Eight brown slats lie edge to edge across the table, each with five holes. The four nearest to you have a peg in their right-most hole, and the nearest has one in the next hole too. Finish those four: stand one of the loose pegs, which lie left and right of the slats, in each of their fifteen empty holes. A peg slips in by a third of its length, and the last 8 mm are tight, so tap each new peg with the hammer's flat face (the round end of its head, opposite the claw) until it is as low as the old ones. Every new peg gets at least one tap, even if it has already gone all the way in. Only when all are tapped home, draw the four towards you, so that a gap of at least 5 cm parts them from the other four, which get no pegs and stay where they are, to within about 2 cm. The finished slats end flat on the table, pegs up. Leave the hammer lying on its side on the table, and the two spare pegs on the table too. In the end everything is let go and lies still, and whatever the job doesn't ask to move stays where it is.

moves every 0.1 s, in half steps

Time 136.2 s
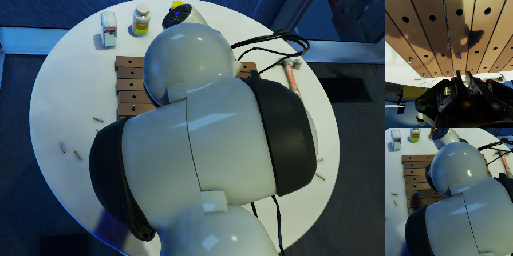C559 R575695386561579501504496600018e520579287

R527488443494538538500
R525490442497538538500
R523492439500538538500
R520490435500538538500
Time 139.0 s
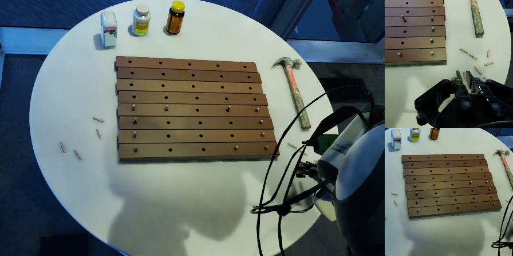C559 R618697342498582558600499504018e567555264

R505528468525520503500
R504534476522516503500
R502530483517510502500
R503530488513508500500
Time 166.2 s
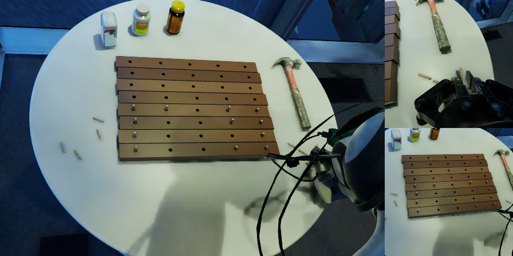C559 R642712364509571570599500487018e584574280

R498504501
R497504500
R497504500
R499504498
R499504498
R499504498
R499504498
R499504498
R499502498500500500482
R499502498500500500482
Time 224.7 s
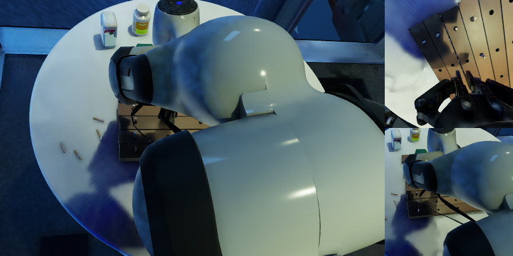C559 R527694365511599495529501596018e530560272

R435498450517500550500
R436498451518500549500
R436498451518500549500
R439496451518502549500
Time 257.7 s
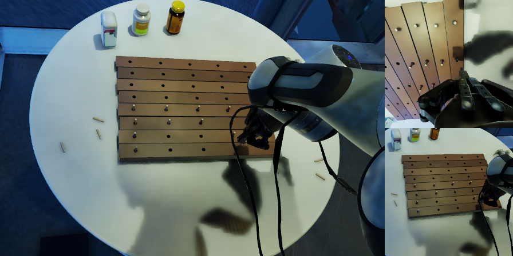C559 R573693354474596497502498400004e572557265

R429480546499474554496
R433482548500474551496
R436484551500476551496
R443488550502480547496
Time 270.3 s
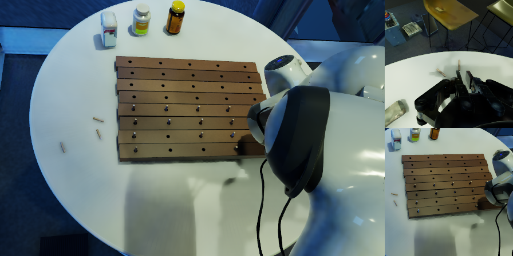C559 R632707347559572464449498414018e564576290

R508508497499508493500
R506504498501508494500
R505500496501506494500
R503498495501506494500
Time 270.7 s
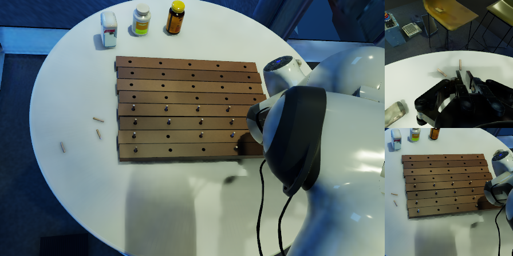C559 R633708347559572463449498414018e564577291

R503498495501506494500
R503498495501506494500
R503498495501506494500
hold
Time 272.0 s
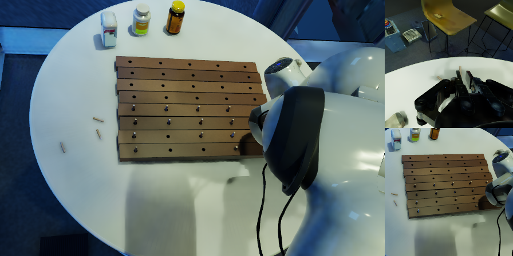C559 R636707345562568461447500415018e564578291

R514520486504492505500
R512520486503492508500
R507522489503494508500
R504524492505494506500
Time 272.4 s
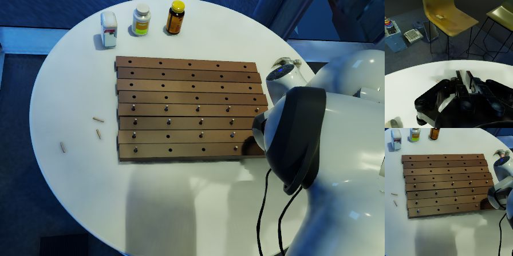C559 R639708344563568462449500414018e565578291

R502524496505496506500
R498524497505496506500
R496522498505498506500
R497520500505498506500
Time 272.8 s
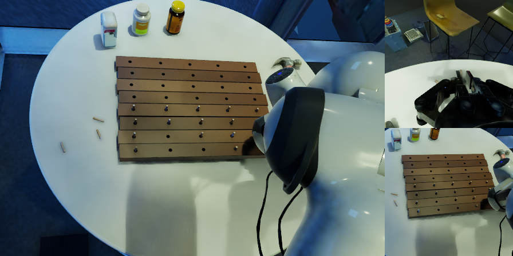C559 R639710343563568463450499414018e565579292

R497518500505498506500
R498516501505498506500
R497516502505498506500
R498516504507498505500
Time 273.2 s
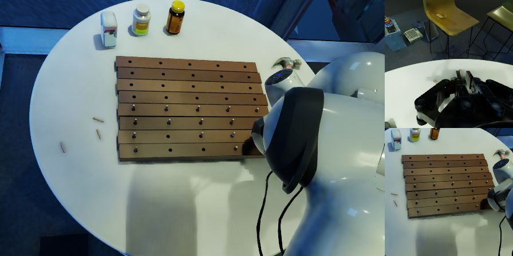C559 R639711343563568462450499414018e565579292

R498514504507498505500
R498514504507498505500
R498512504505498506500
R498512504505498506500
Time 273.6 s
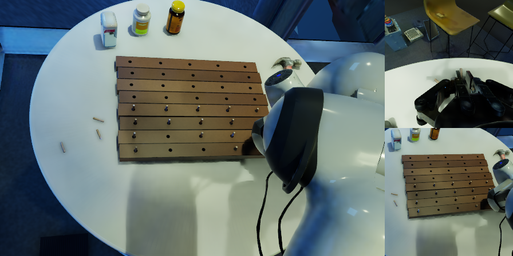C559 R639712343563569463450500413018e565580292

R498510501505498506500
R499506498
R498504497
R496504495
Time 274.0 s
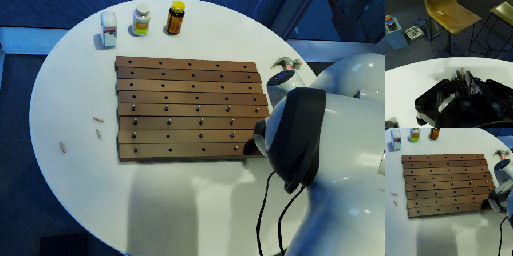C559 R639712344562570465450500413018e566579292

R496504495
R496504495
R496504495
R496504495
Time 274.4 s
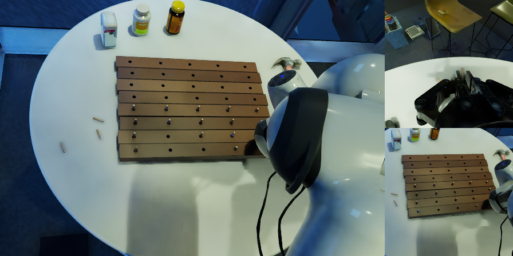C559 R639712344562571465451501413018e566579292

R496504495
R496504495
R496504495
R496504495
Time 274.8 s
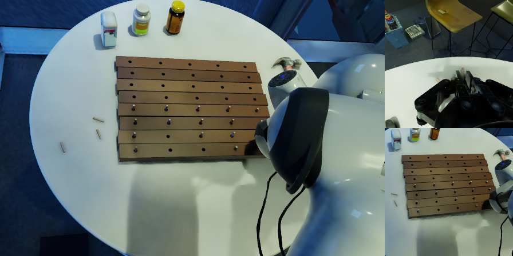C559 R639712344562571466451501413018e566579292

R496502495498500501482
R496502495498500501482
R496502495498500501484
R496502495497502500495
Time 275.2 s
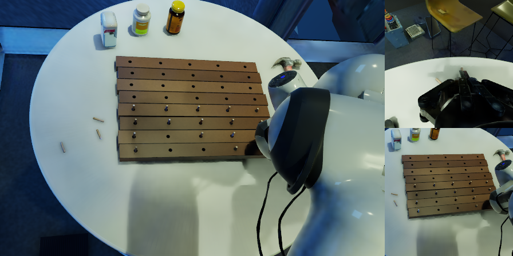C559 R639712344562571466451500413004e566579291

R496502495
R496502495
R496480495
R496458495
R490430497502500506496
R487400500506500511496
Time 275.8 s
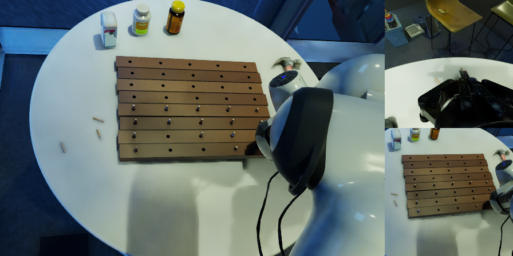C559 R639711343561572466452499412004e566576289

R470388504513498523496
R454388506519498531496
R429408507523496538496
R411428507525494541496
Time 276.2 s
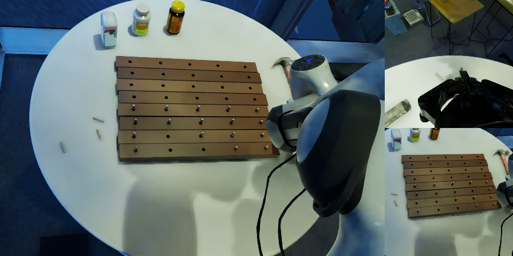C559 R632699344549583473453499412004e567566280

R431450503519496531496
R427464504518494532496
R419472508520494535496
R436476510517496528496
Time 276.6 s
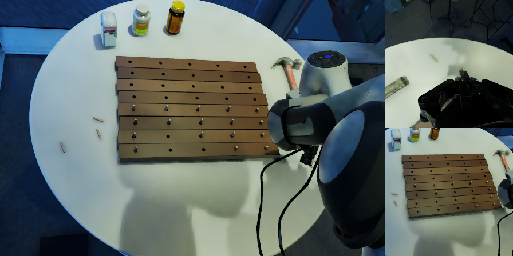C559 R620697345534592482456499410004e567560272

R433472509518496529496
R423470512520494535496
R440472511517494528496
R436470512518494529496
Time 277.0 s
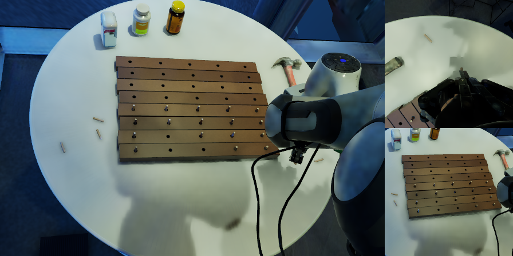C559 R610696346519598490458499409004e568556267

R426470513519494534496
R443474512515496526496
R437474511516494530496
R427474514519494534496
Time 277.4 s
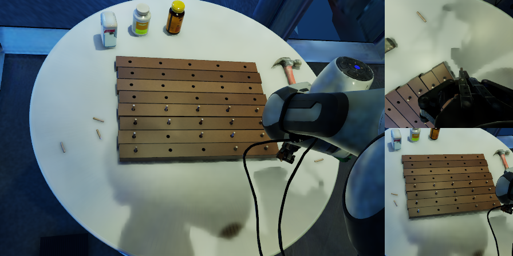C559 R599695346502600497460498408004e568554263

R414474517522492541496
R408474516522492544496
R407474518522492544496
R407476518522492544496
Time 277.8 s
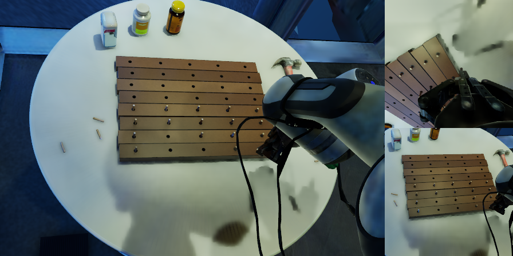C559 R585694348479598507463498407004e569553260

R405478519522492544496
R402480518522490547496
R404486517519490546496
R406492520517490548496
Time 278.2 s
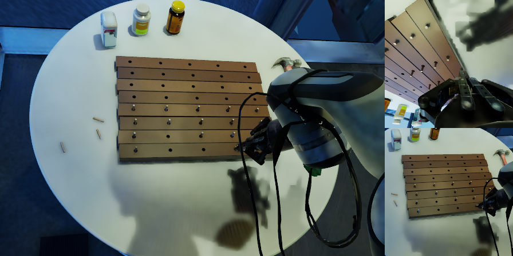C559 R571694348458589515466499406004e571553259

R415504524516490543496
R424510527515492542496
R447508527512494531496
R457508529511494527496
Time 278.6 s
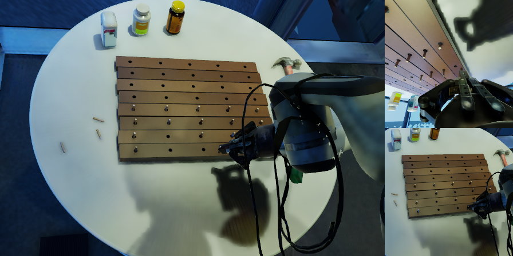C559 R561697348444581518469499405004e575556262

R462504533509494524496
R464502536510496523496
R469502535509496521496
R475500533509496518496
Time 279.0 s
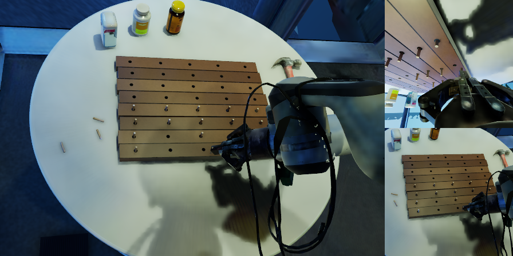C559 R557700348438576518470499405004e579559264

R479500532508496517496
R482496532507498515496
R485498532507498512496
R488498530507498512496
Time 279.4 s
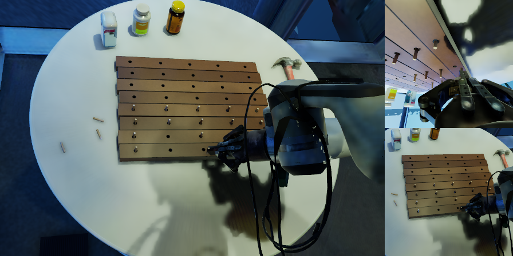C559 R555702349436574518471498404004e581561266

R491498530506498511496
R492496529506500511496
R495492529506500508496
R495490529506500508496
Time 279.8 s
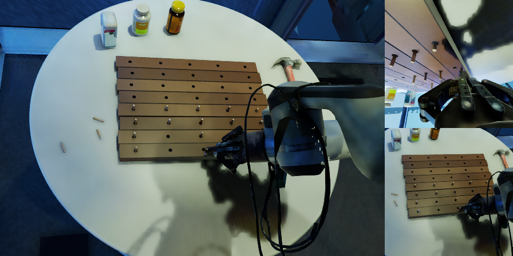C559 R554703349435573518471498404004e583562267

R497488528505500506496
R497486528505500506496
R497486528505498506496
R495488522505498506496
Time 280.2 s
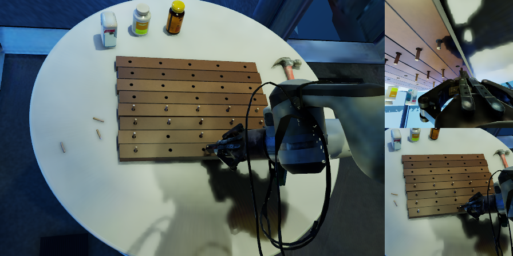C559 R555702351434572520471499404004e583562267

R494494515504498505496
R495498507
R498502501
hold
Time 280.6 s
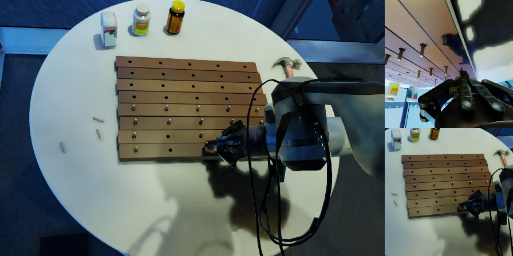C559 R554702353432570520471500404004e584563267

hold
hold
R502500496
hold
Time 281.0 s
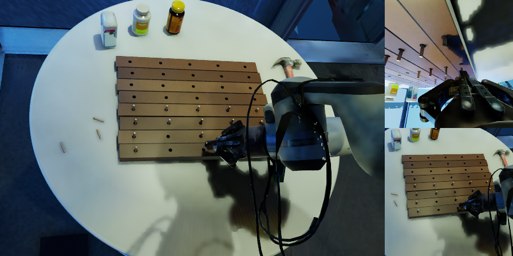C559 R554702353432571520472500404004e583563268

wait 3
R500500500
R500502500
R500504500
R500506500
R500508500
R500508500
R500510500
R500510500
R498512501
R498512501
R498510501
R500510503
R500510503
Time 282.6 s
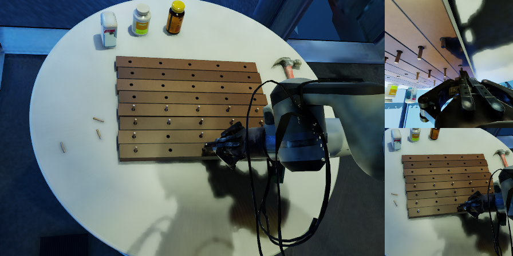C559 R554703352432571520472500404004e584564268

R500508503
R502506503
R504504505
R504504505
